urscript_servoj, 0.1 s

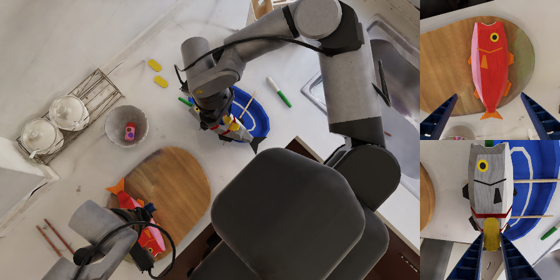R joints -99 -61 101 -102 72 -73 134, 297 -187 292, -25 -6 -97, 23 -97 0, 25. L joints -88 78 -90 -135 -97 -68 23, 264 201 298, 0 0 -100, 19 98 0, 99. Camera 141 30 1240, 15 -15 -98, -70 -71 0
servoj([-1.7248, -1.0610, 1.7685, -1.7810, 1.2648, -1.2766, 2.3405]) # right
rq_move(191) # right
servoj([-1.5276, 1.3657, -1.5639, -2.3575, -1.6912, -1.1781, 0.3963]) # left
rq_move(5) # left

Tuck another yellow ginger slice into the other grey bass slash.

servoj([-1.7173, -1.0564, 1.7722, -1.7781, 1.2712, -1.2682, 2.3419]) # right
rq_move(208) # right
